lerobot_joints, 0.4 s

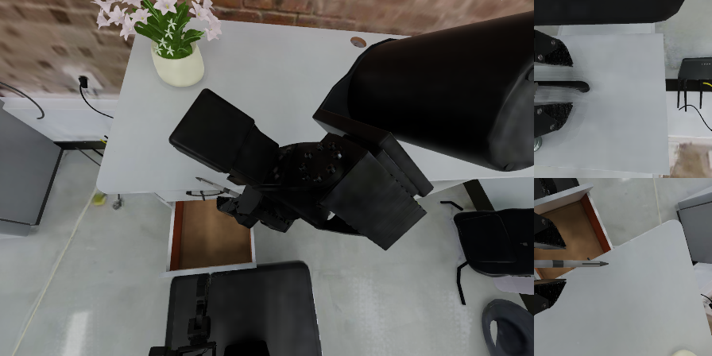R joints 78 -138 -84 -145 -132 39 -57, 264 21 74, 33 43 -84, 88 -46 11, 7. L joints 22 5 -47 -42 132 -25 -67, 96 135 -370, 93 0 -37, 37 -1 93, 9. Camera 146 5 413, 38 -15 -91, -9 -99 12
{"right_j1.pos": 78.3, "right_j2.pos": -138.1, "right_j3.pos": -83.8, "right_j4.pos": -145.0, "right_j5.pos": -131.5, "right_j6.pos": 38.7, "right_j7.pos": -57.4, "right_grip.pos": 9, "left_j1.pos": 21.9, "left_j2.pos": 5.4, "left_j3.pos": -47.1, "left_j4.pos": -41.9, "left_j5.pos": 132.2, "left_j6.pos": -25.3, "left_j7.pos": -66.5, "left_grip.pos": 11}

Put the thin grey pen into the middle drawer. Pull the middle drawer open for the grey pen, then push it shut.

{"right_j1.pos": 86.9, "right_j2.pos": -155.2, "right_j3.pos": -72.0, "right_j4.pos": -139.5, "right_j5.pos": -117.8, "right_j6.pos": 31.7, "right_j7.pos": -61.8, "right_grip.pos": 0, "left_j1.pos": 21.0, "left_j2.pos": 6.6, "left_j3.pos": -52.1, "left_j4.pos": -42.3, "left_j5.pos": 137.6, "left_j6.pos": -26.6, "left_j7.pos": -68.2, "left_grip.pos": 0}
